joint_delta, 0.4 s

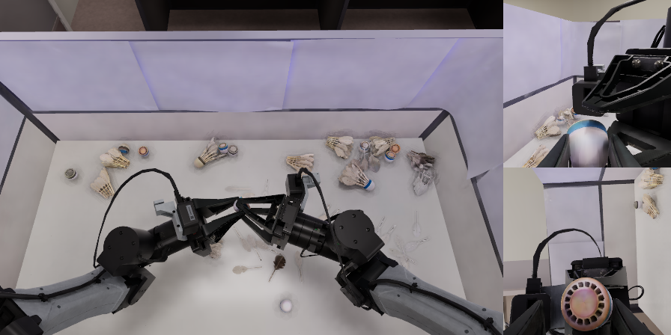R joints 40 100 46 53 -28 93, 319 -2 217, 38 93 -1, -4 1 -100, 44. L joints -38 109 42 79 30 -8, 323 16 211, 37 -91 18, -93 -37 3, 25. Camera 142 -10 763, 43 -1 -90, -1 -100 0

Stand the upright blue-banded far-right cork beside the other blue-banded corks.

R409409448387419426505 L498405466341503553494
